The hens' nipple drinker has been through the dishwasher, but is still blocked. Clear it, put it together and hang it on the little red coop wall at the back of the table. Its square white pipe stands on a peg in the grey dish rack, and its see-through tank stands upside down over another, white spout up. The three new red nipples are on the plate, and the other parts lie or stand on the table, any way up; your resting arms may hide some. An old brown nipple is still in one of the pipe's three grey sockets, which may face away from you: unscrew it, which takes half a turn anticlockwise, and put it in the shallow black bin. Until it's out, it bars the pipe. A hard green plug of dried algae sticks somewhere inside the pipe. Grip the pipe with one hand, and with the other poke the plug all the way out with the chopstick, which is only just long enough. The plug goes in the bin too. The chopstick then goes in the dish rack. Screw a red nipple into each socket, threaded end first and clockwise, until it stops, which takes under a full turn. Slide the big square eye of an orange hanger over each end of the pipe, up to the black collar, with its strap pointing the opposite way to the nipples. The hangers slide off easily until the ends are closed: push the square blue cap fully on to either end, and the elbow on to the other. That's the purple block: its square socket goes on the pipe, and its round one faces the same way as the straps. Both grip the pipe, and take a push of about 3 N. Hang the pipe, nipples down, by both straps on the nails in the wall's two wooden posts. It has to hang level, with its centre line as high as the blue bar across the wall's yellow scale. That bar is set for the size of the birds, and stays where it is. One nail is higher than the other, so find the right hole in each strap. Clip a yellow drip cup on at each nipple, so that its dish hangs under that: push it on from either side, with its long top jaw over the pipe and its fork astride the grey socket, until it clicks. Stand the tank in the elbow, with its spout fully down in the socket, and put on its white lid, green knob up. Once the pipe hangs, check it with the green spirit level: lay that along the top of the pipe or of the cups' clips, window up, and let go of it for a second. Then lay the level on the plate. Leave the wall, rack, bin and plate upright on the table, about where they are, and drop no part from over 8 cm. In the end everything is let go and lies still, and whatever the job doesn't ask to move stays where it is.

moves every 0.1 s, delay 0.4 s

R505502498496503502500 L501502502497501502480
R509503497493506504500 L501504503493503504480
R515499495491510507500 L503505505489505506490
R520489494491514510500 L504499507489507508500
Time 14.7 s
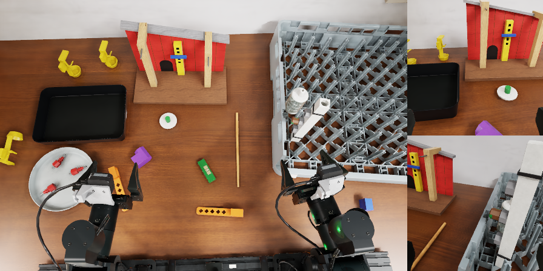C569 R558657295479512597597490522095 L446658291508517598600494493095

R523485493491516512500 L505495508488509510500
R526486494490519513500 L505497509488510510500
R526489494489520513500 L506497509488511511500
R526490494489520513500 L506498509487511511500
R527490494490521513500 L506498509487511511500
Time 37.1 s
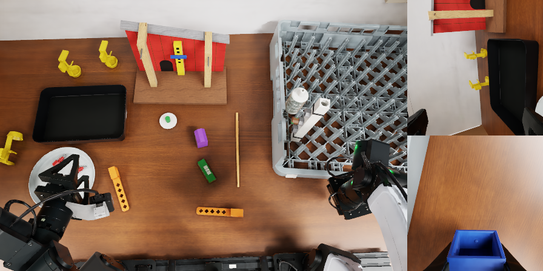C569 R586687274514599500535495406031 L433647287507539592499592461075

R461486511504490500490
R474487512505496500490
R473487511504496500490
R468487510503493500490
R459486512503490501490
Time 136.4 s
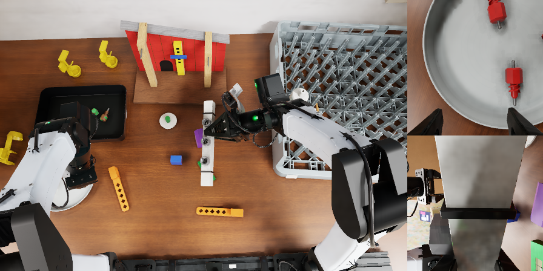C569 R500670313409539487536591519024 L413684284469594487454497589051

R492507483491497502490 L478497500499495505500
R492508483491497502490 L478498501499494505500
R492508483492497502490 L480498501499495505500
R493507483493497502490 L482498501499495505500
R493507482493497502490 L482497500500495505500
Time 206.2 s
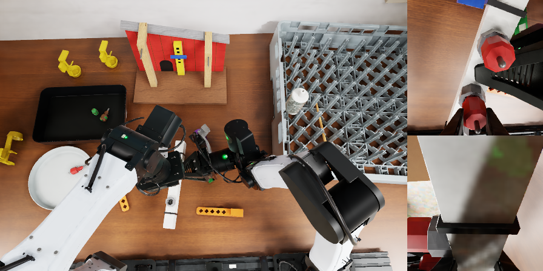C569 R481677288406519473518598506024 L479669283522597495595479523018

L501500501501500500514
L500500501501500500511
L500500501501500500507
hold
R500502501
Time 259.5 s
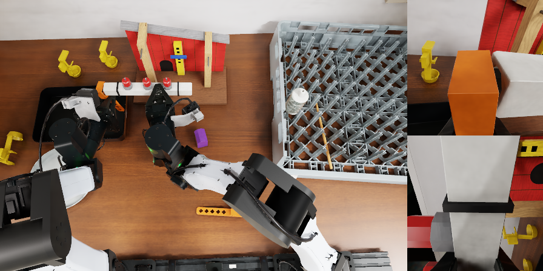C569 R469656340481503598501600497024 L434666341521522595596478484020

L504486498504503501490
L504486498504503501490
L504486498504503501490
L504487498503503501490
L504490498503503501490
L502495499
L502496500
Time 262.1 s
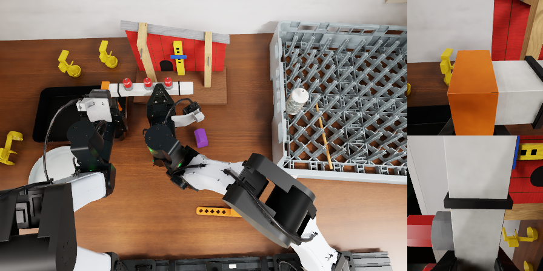C569 R470656340483503599500600497024 L436663340500522598600499500020

R497500499 L511502503
R497500499 L514502503500502499490
R497500498 L513502503
R498500498 L512502503
R498500499 L511502502
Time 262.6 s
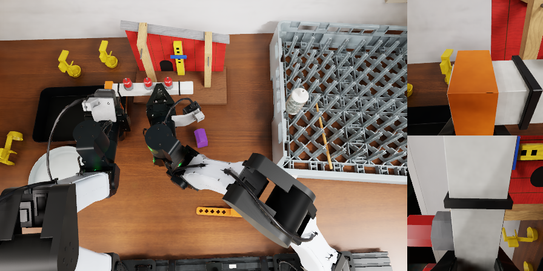C569 R470656341483503599500600497024 L437663340499522598600500501020

R498500498 L511502502
R498500498 L511502502
R498500498 L511502503
R498500498 L511502503500503499490
R498500498 L511502502500503499490
R498500498 L511502502500503499490
R498500498 L513502503
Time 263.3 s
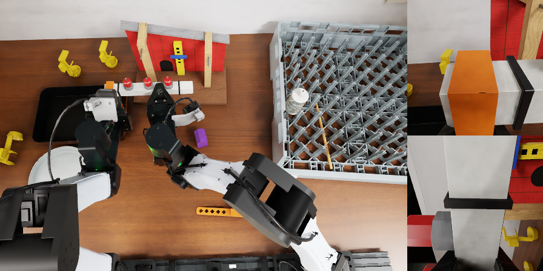C569 R470656341483503598500600497024 L438663340498522598600500502020

R498500498 L515502503500502499490
R498500498 L517502503500501498490
R498500498 L520502504
R497500497 L520503504500501498490
R495500496 L521502504
R494500495 L520503504500503498490
R493501494 L518503504499504498490
R492500493 L517503504499505498490
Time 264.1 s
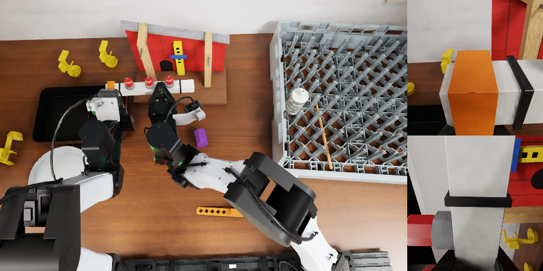C569 R471656342484503599500600498024 L439663340494522597600501506020

R491500493 L517503504500505498490
R492501493 L517503504500505498490
R492501493 L517503504500506498490
R492500493 L517503504500506498490
R492500493 L517503504499506498490
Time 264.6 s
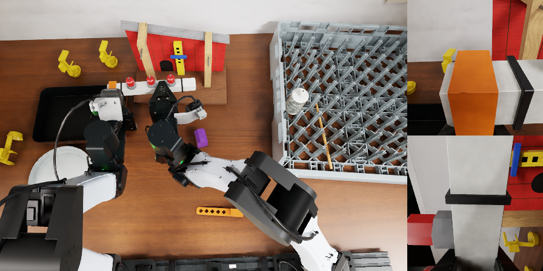C569 R472656342484502599500600498024 L440663340492521597600501508020

R492501493 L519503505499505498490
R491500493 L521503505499505498490
R491501493 L524503505499505498490
R491501492 L526503506499505498490
R491501492500497500490 L525503506499506498490
R489501491500496500490 L524502506499507498490
R488501491500496501490 L523502506500507498490
R488501491500496501490 L522502506500507498490
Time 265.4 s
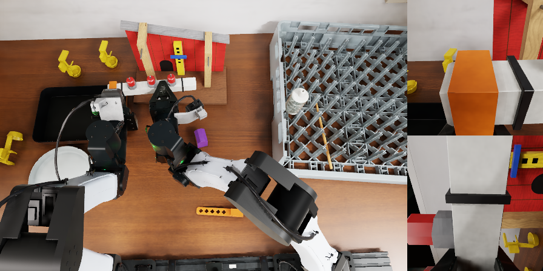C569 R472655343485502599501600498024 L440663340490522597600501510020

R487501491500495501490 L522503506499507498490
R487501491500495501490 L522502506499508498490
R487501491500495501490 L522502506500508498490
R487501491500495501490 L522502506500508498490
R487501491500495501490 L522502506499508498490
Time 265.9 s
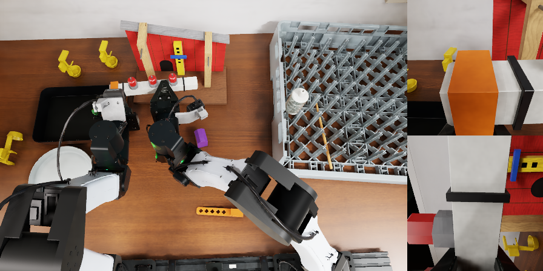C569 R473655343487502599501600498024 L441663340489522597599500511020

R487501491500495501490 L522503506499508498490
R487501491500495501490 L522502506500508498490
R487501491500495501490 L522502506500508498490
R487501491500495501490 L522502506500508498490
R487501491500495501490 L522502506499508498490
R487501491500495501490 L522502506499508498490
R487501491500495501490 L522502506500508498490
R487501491500495501490 L522502506500508498490
R487501491500495501490 L522502506500508498490
R487501491500495501490 L522502506499508498490
R487501491500495501490 L522503506499508498490
R487501491500495501490 L522502506500508498490
R487501491500495501490 L522502506500508498490
R487501491500495501490 L522502506500508498490
R487501491500495501490 L522502506500508498490
R492500495500497500490 L511501504500505499490
R496500498500499500490 L503501502500503500490
R499500500 L496500500501501500490
R501500501500500500490 L492500499501500500490
L493500500501500500514
R503500501 L495500501500499501508
R503500501 L495501501500499501505
L495502501
L495502501
L495502501
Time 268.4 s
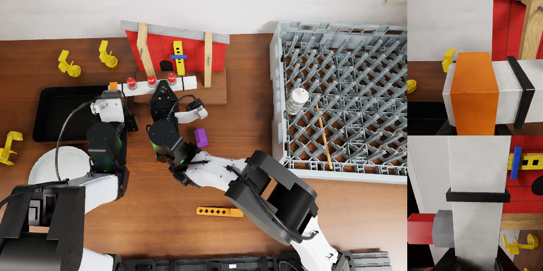C569 R473656343486503599502600498024 L440662340491520598600500509029

L495502501
L497505501
L500508501
L500510501
L500513501
L500514500497498499500
L499514500497498499500
L499513500496498499482
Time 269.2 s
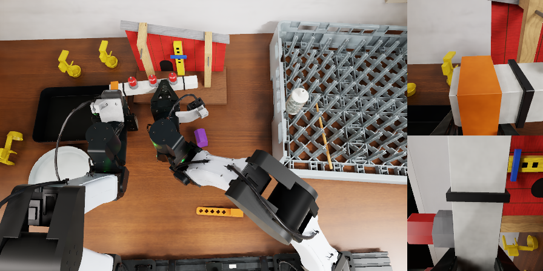C569 R473656343486503599501600498024 L440662340492518598600500508028

L499514499496498499482
L497513499497497500490
L497513499497497500490
L497513499496497500490
L499511499496498499490
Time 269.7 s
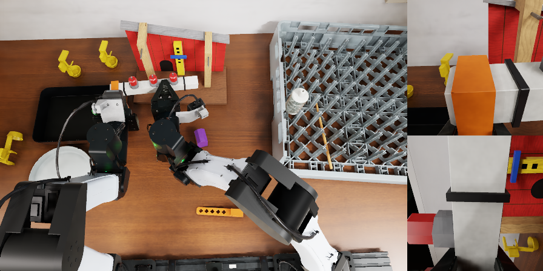C569 R473656343486503599501600498024 L441662340493518598600500507020

L500510500497498500490
L503509500497498500490
L504509501497499500490
R499498500 L505507501
R499498500 L506507501
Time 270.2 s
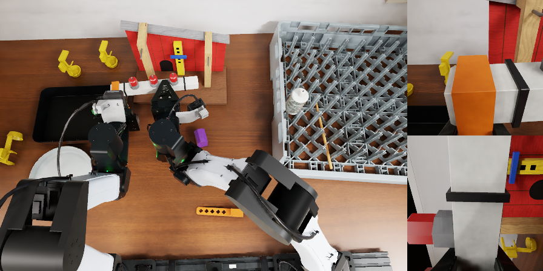C569 R473656343487503599503600497024 L441663340492518598600499508019

R499498500 L506507501
R499498500 L506507502
R500498500 L506507502
R500498500 L506507502498502501490
R500498500 L506507502498502501490
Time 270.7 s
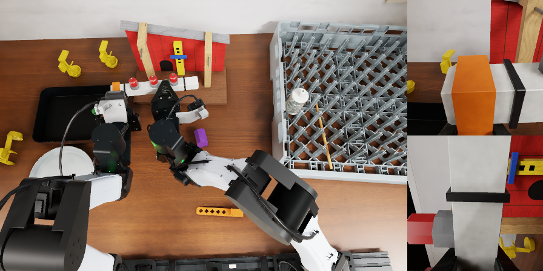C569 R473656343487503599503600497024 L442663340489519598599499511019

R499498500 L506507502498502501490
R499497500 L505505502
R498496500 L504504501
R498496500 L504504501
R498496500 L504504501498502500514
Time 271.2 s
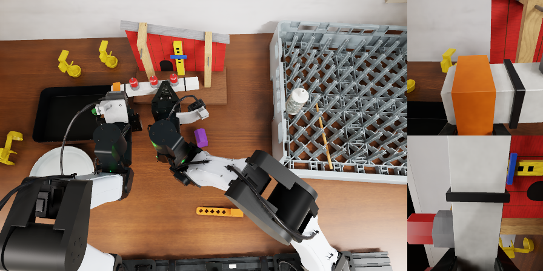C569 R474657343487504599504600497024 L442664340489519598599499511019

R498496500 L504504501498502500508
R497497500 L504503501
R501501502 L501496501
L502496501
L502496501
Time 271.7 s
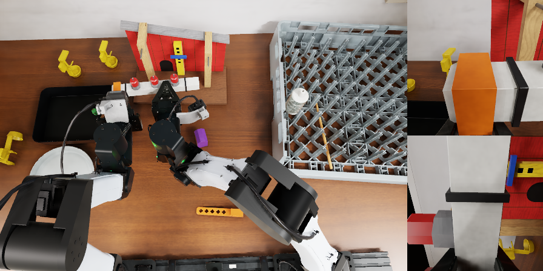C569 R473656343486502599501600498024 L443666340490522597599500511029

L502496501
L502495501
R501499501 L502495501
L502495501
R500498501 L502495501
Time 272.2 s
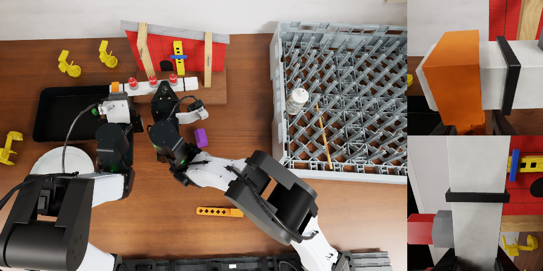C569 R473656343486503599501600498024 L443666340489522597599500511028

L501495501
R500498501 L501495501
L502495501502500500481
L501495501502500500481
L504496501502501500490
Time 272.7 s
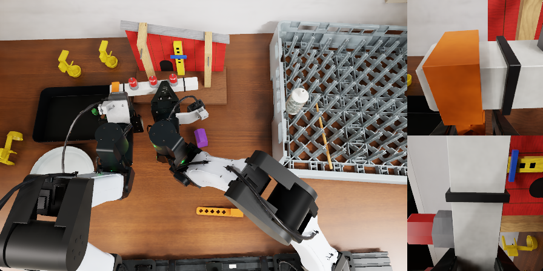C569 R473656343486503599501600497024 L443667340490522597599500510028

L499496500501499501490
L499497500501499501490
L499497500
L499497500
L499497500
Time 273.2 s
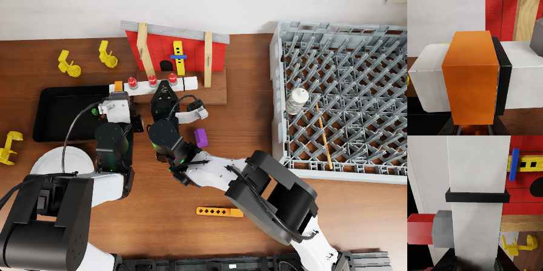C569 R473656343486503599501600497024 L443666340491522597600500509020

L499498500
L499498500
L499498500
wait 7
L496500499
L491501499
L492502499500500500517
R501502500 L493503499500500500517
R501502500 L493505498499500500512
R502502500 L490510498497497500500
R502502500 L488511497496496499500
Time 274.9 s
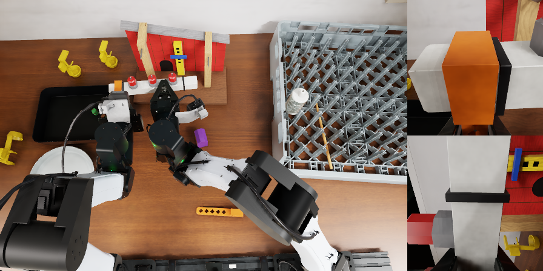C569 R473655343486502599501600498024 L443665340492520598600501508024

R502502500 L487511497497496499500
R502502500 L491509487497496499500
R502502500 L495507477497497499500
R501500500 L500505464496498499500
R501498499500499501490 L502503458496498499500
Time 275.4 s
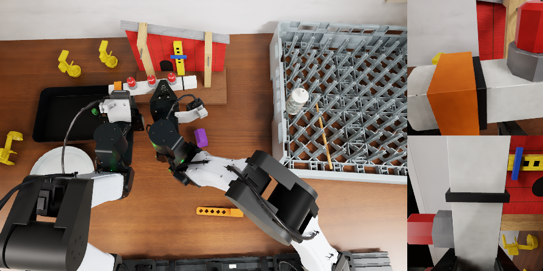C569 R472655343485502599503600498024 L444663341494518598600501505036

R500489498499495501490 L506509456494498498529
R500481496499491501490 L511516458492499498529
R499470494499485503490 L516523462489499498514
R499462494500480505490 L518527466487498498500
R497467493499477505490 L519528468486498497500
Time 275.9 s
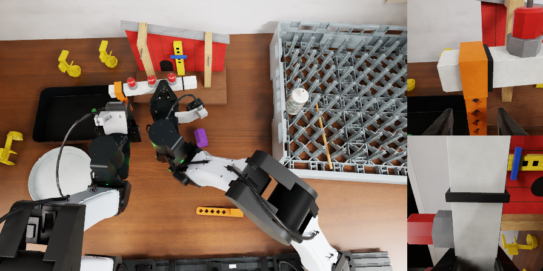C569 R472656343485504599503600497024 L445661329494519598600502505051

R499476495499476504490 L518529469486497497500
R497487494498475503490 L517528470486496497500
R495493492497473502490 L517528470486496498500
R494494490497473502490 L516527470486495498500
R495491489497472503490 L516525471487495497500
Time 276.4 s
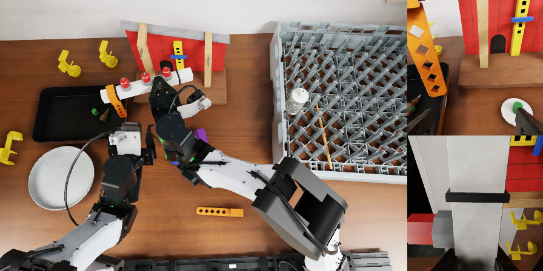C569 R471644339462505593501600495024 L456669316500535594600501500064

R495489488498472503490 L516523473488495497500
R496489488498474503490 L515518477490495497500
R497491489499480503490 L510510486494494497500
R498493489499482502490 L508506490496494497500
R499494490498484502490 L508506491496494497500
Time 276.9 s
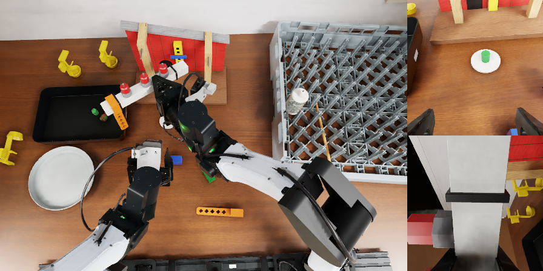C569 R469643337436508576502600491024 L467680304504555584600500496064

R502494493499486502490 L507509490495495498500
R503491495499488502490 L506508492496495499500
R503491496500492502490 L502508494497495500500
R503489497500493502490 L501507495497496501500
R504487498501494503490 L500507495497496501500
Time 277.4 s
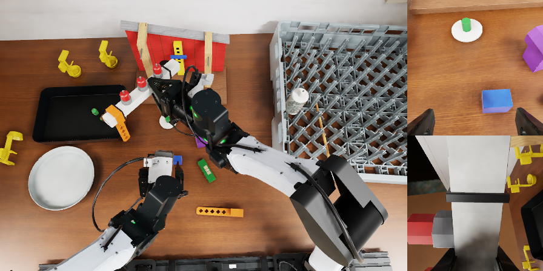C569 R467642334420509560502599488024 L473684298506562578600496496064

R505487500501494503490 L501508495497497502500
R505486501501495503490 L501508495497497502500
R504486501501495503490 L501508495497497502500
R504486501502496503490 L500507496497497502500
R504485503502497503490 L498506498498496502500
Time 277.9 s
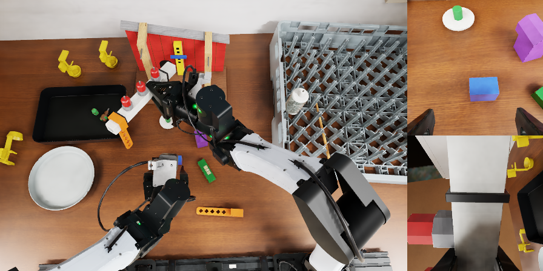C569 R466643332415511551504599485024 L476686295506565576600494497064

R505485504502498503490 L497505499499496502500
R505485505502499502490 L496504499500497502500
R505485506502500502490 L496504499500497503500
R504485505503501502490 L496504499500497503500
R503487502503500502490 L496504500500497503500
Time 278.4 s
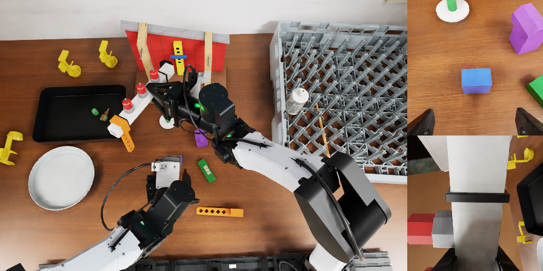C569 R466643331412511547504599485024 L477687294507567574600493497064

R501492501 L496503500500497502500
R500496501 L497501500
hold
hold
hold
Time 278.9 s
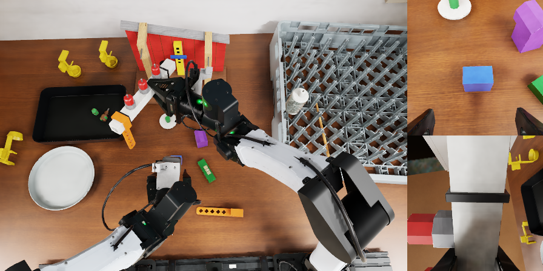C569 R467640332412509547502599486024 L477688294504567574600495499064

hold
hold
hold
L499507508
L498513515
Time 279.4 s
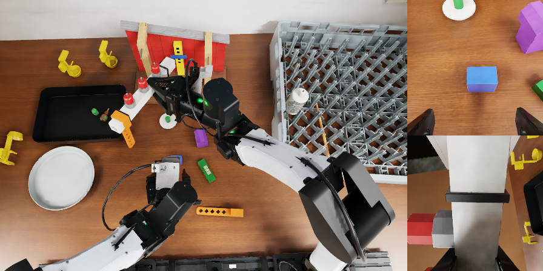C569 R467639332412508547502599487024 L476688294503567574600496500064

L498513512500500501500
L497514510
L498512511
L497512512
L498510510
L500506508
L501505507
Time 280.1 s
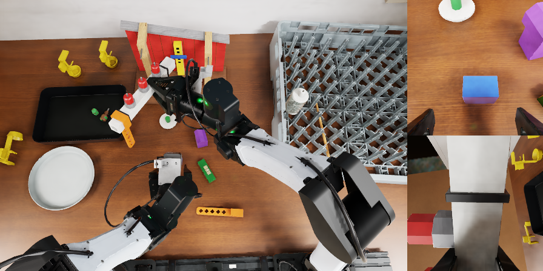C569 R467639332412508547502599487024 L477692299502566575600495502064

L500505507
L500506508
L500506508
L500505507
L499503505
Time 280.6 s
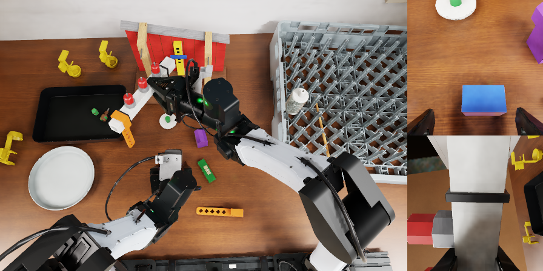C569 R467639332412508547502599487024 L477695302502566575600496501064

L499501503
L499500502
L499500502
L499500502
hold
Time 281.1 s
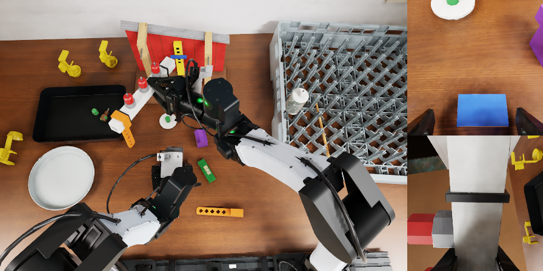C569 R467639332412508547502599487024 L477697303502567575600496501064

hold
hold
hold
L498497496
L497493492500501500500
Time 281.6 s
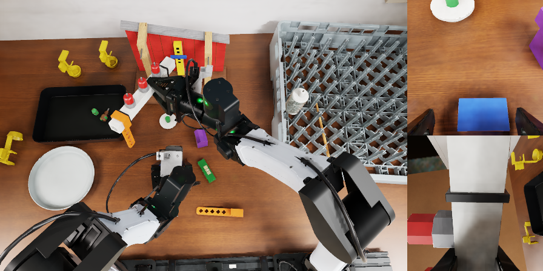C569 R467639332412508547502599487024 L477697304503566575600496500064

L497488487
L498484483
L500487481
L502489482
L500494487
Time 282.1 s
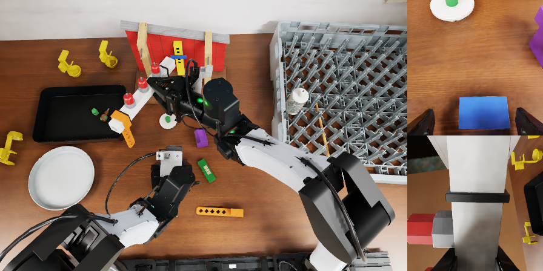C569 R467639332412508547502599487024 L476695303503567575600496500064

L497497492501497499500
L495499494501497500500
L496500494
L496500494
L496500493
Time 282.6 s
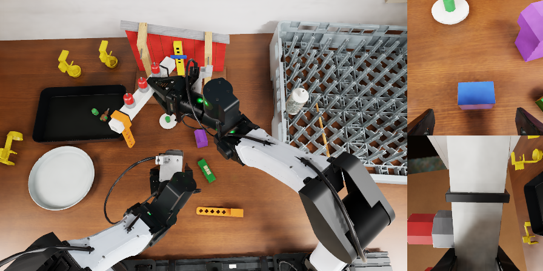C569 R467639332412508547502599487024 L478691299505567574600495498064

L496500495
L498500497
hold
hold
hold
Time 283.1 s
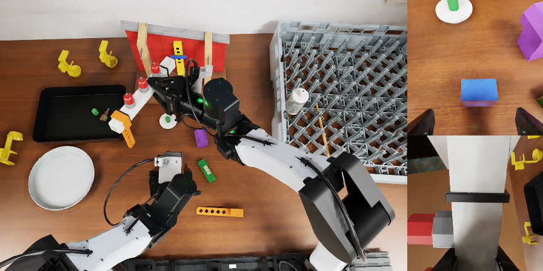C569 R467639332412508547502599487024 L477691298503566575600496499064

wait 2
L498504503
L495507505
L496511508
L496516509498501502500
L498514507497502502500
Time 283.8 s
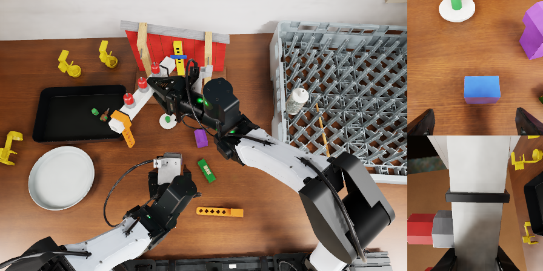C569 R467639332412508547502599487024 L476691298503566575600496500064

L499512506497502502500
L501510507498502501500
L501510509
L501508509
L502506510
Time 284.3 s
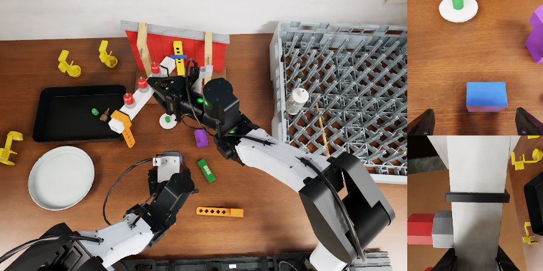C569 R467639332412508547502599487024 L476693300503565576600495501064

L504505511
L505504511
L505501510
L505498510
L505497510
